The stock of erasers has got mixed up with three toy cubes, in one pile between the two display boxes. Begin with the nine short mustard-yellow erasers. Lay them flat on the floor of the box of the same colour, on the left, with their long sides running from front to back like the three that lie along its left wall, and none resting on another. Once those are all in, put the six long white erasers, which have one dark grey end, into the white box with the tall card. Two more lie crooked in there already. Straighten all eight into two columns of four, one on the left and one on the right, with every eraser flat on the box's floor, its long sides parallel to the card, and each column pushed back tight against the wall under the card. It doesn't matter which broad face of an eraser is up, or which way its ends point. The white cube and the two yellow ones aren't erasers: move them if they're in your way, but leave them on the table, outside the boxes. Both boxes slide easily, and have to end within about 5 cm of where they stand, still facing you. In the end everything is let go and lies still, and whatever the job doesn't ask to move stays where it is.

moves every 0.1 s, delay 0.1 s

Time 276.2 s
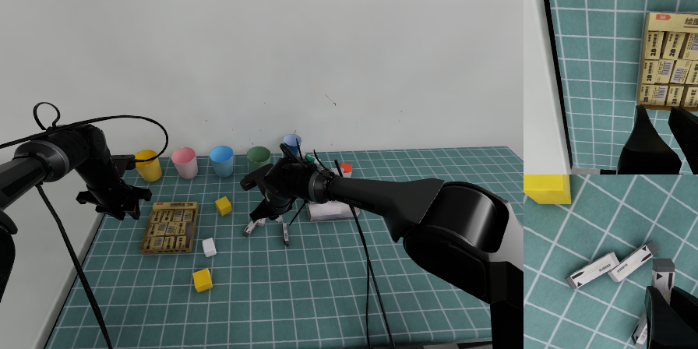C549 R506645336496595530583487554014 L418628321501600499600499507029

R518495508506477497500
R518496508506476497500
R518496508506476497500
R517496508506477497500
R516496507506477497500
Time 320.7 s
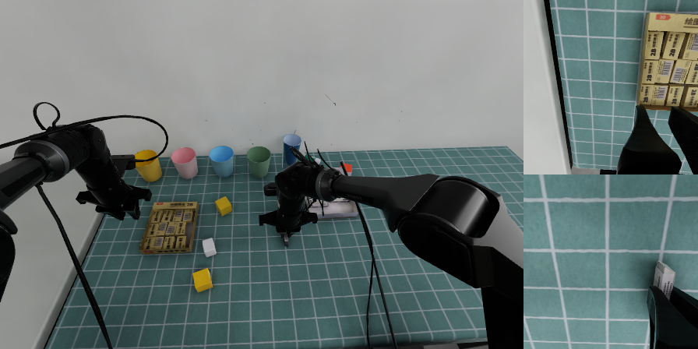C549 R512654324497600500600503507009 L418628321501600499600499507029

R499486503499494523492
R498490505500494524492
R498492504499494524492
R498492504500494524492
R498491504500494524492
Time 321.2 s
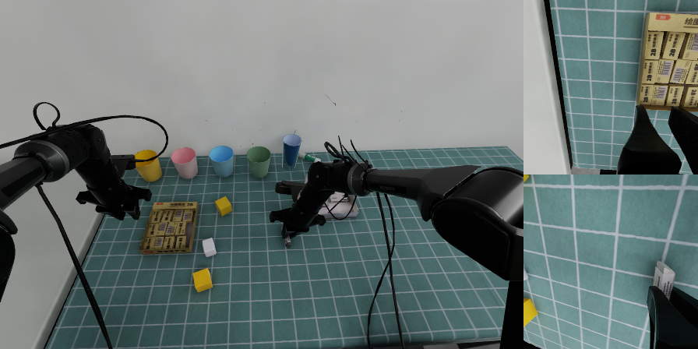C549 R512652322467594493594533511009 L418628321501600499600499507029

R498491504500494523492
R498490504500494523492
R499495502500494518492
R499501499499495513492
R499505497499496510492
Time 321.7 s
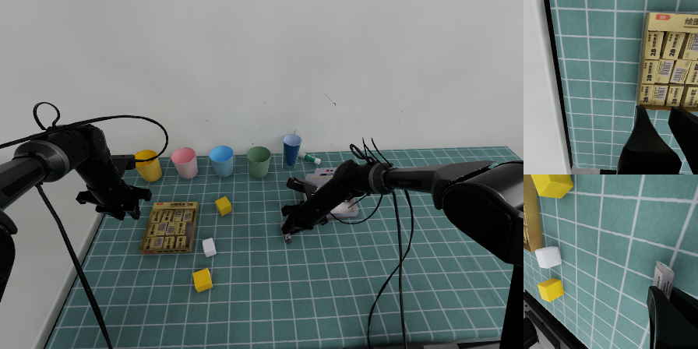C549 R512650324443581490580558516009 L418628321501600499600499507029

R500506497499496509492
R500506497499497508492
R500503498499497506492
R500500498499498504492
R499497498500498503492
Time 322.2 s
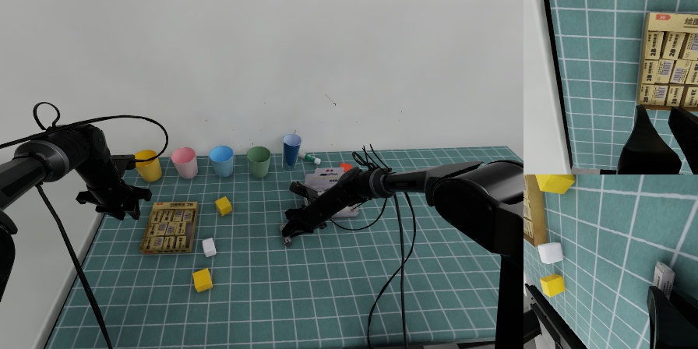C549 R512653324436576488574565517009 L418628321501600499600499507028

R499498498500498502492
R500498498
R500498498
R500498498
R500498499
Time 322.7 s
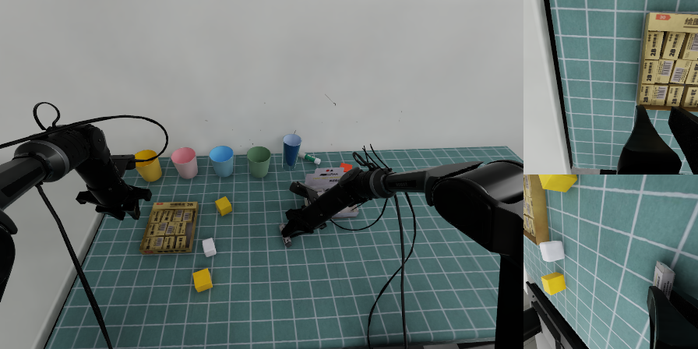C549 R512653323435575487573566518009 L418628321501600499600499507028

hold
hold
hold
hold
R500499500500500500514
R500499500500500501508
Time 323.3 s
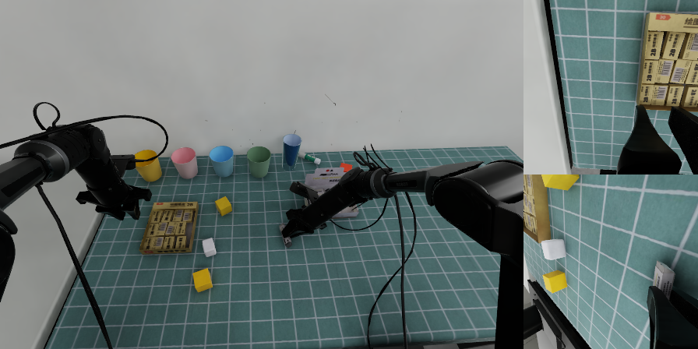C549 R512653323435575487573566518010 L418628321501600499600499507028

R504494501500500500505
R508490502
R510488502
R510486502
R506488500502500492500
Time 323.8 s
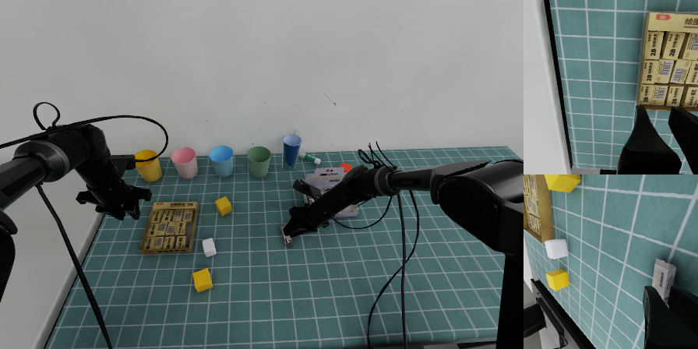C549 R514651324434574487572567517017 L418628321501600499600499507028

R504489499503500485500
R502492500505501479500
R499493503507501477500
R498493506508501477500
R498493507509501477500
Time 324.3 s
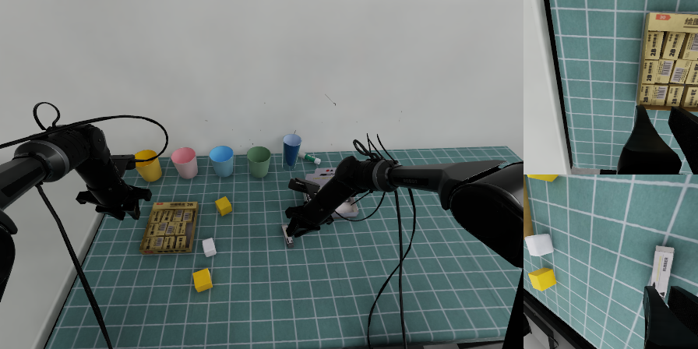C549 R515648321455588488586547519017 L418628321501600499600499507028

R497492508509502477500
R497491508510502477500
R497491507509502477500
R497491505508501477500
R497492503507501481500
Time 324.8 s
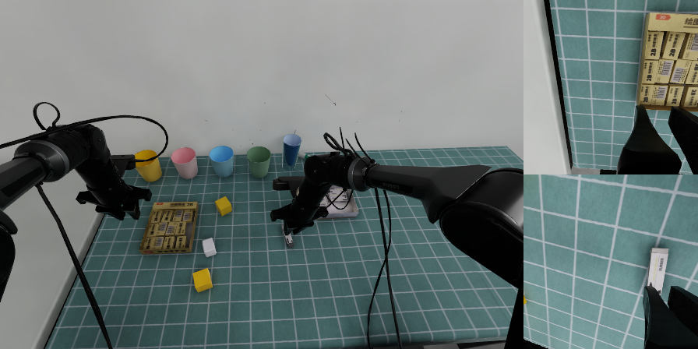C549 R514647322482598496596519522017 L418628321501600499600499507028

R497494502506501484500
R497496503504501490500
R498497504503501495500
R498498504503500498500
R498498505
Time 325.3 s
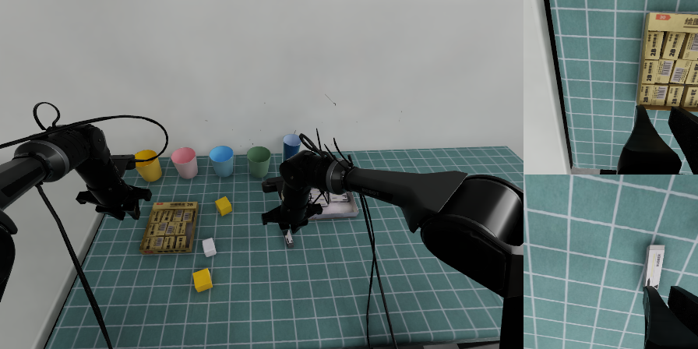C549 R514645322498600500597502523017 L418628321501600499600499507028

R498498505
R498498505
R498498504
R498499502
R498500501
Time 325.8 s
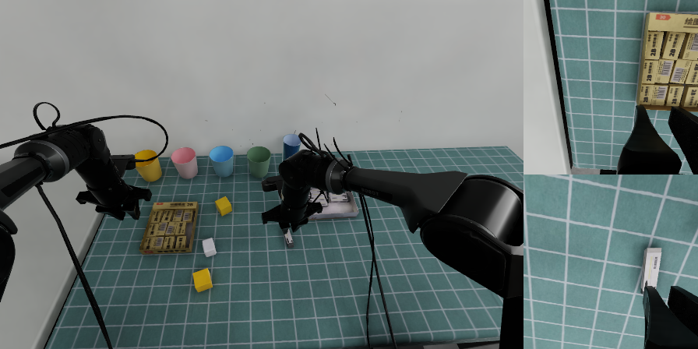C549 R514645323499600501597500523017 L418628321501600499600499507028

hold
hold
hold
hold
R500508502500500500513
R500515502500500500513
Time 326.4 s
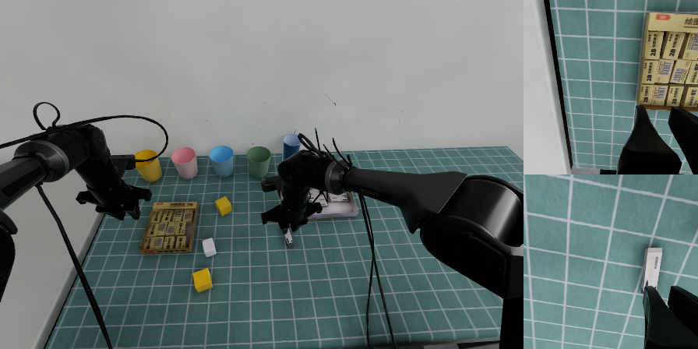C549 R514645323499600501597500523020 L418628321501600499600499507028

R500519503500500500508
R501518503
R502516501
R503513500
R503512500500499500500
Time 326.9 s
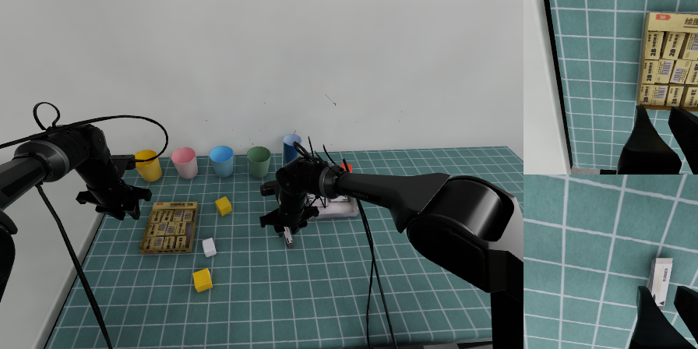C549 R513651324499600502597500523030 L418628321501600499600499507028

R503512500
R503512500
R503511500
R503508500
R504505499
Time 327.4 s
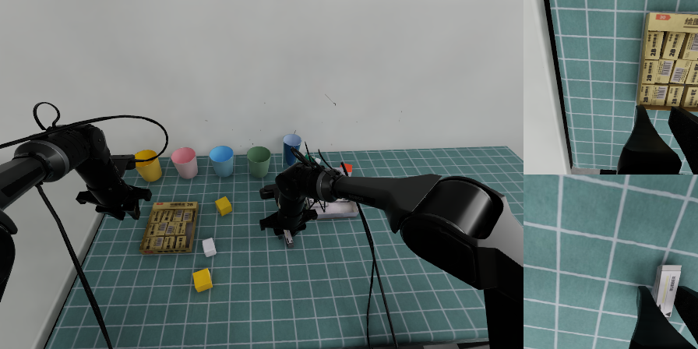C549 R513655324499600502597501523030 L418628321501600499600499507028

R504503499
R504502499
R504502499
R504502499
R503501500
hold
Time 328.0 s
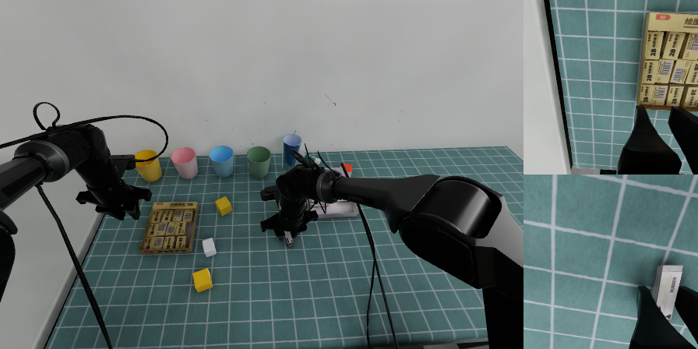C549 R513656323499600502597500524030 L418628321501600499600499507028

hold
hold
hold
R500500500501500500479
R500500500501500500479
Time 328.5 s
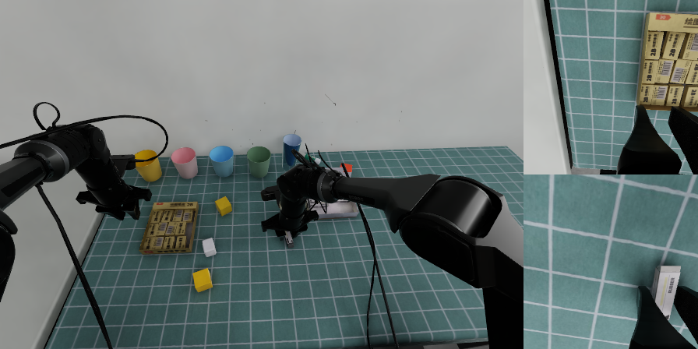C549 R514656324499600502597500524025 L418628321501600499600499507028

R499499500500500500489
R499499500500500500494
R499499500500500500495
R499499500500500500495
R502490501501497500490
